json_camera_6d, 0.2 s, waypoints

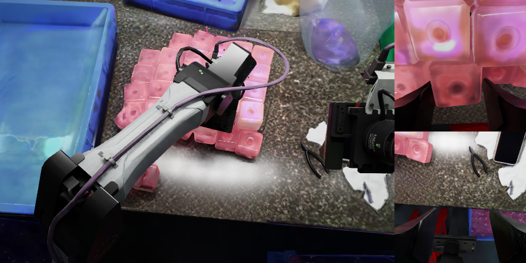R 258 33 479, 1 -15 99, 100 1 -1, 72. L 23 -23 670, 4 -1 100, 97 23 -3, 62. Camera 705, 0 -39 -92
{"right": {"position": [0.258, 0.033, 0.479], "rotation": [0.014, -0.989, -0.146, 1.000, 0.014, -0.005], "gripper": 0.072}, "left": {"position": [0.023, -0.023, 0.670], "rotation": [0.234, -0.972, -0.014, 0.972, 0.234, -0.034], "gripper": 0.062}}

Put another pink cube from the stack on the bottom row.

{"right": {"position": [0.258, 0.033, 0.479], "rotation": [0.013, -0.989, -0.146, 1.000, 0.014, -0.005], "gripper": 0.072}, "left": {"position": [0.023, -0.025, 0.669], "rotation": [0.230, -0.973, -0.018, 0.972, 0.231, -0.032], "gripper": 0.061}}
